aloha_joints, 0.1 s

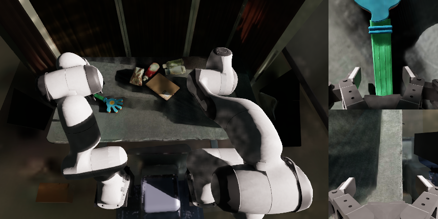R joints 0 -39 0 -154 1 111 45, 318 -244 284, -6 1 -100, -100 0 6, 85. L joints 11 29 7 -121 -8 150 100, 548 430 24, 0 0 -100, -85 52 0, 60. Camera -199 -26 1104, 50 -1 -86, -1 -100 0
[0.186, 0.510, 0.125, -2.110, -0.131, 2.614, 1.742, 0.71, 0.003, -0.689, 0.004, -2.696, 0.017, 1.946, 0.789, 1.00]

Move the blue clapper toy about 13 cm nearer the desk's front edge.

[0.184, 0.511, 0.128, -2.110, -0.127, 2.606, 1.738, 0.72, 0.003, -0.689, 0.004, -2.696, 0.017, 1.946, 0.789, 1.00]
